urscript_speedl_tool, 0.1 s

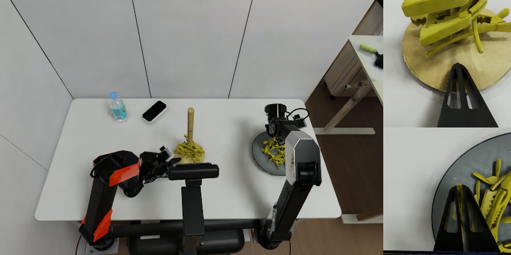R 415 875 542, 51 76 41, 30 29 -91, 3. L -36 938 436, 75 37 55, 58 2 -81, 0. Camera 953, 2 84 54, 100 -2 0

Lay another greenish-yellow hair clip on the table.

speedl(in_tool([-0.212, -0.058, -0.132, 1.08, -0.51, -1.13]), a=5) # right
rq_move(255) # right
speedl(in_tool([-0.001, -0.005, -0.003, 0.00, 0.00, 0.00]), a=5) # left
rq_move(255) # left
